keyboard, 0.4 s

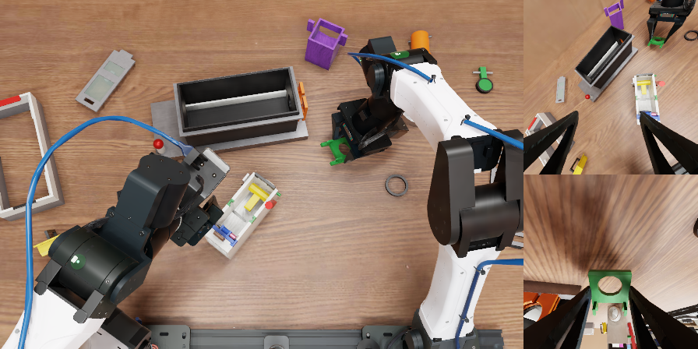R 167 854 334, -31 94 -15, 39 -2 -92, 49. L -102 670 205, 20 76 62, 75 29 -59, 80. Camera 895, 1 95 31, 100 -1 0

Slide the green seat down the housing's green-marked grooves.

R> a22 r10 s46 k4 q1 j11 x43 L> d57 f18 s6 k4 e6 j1
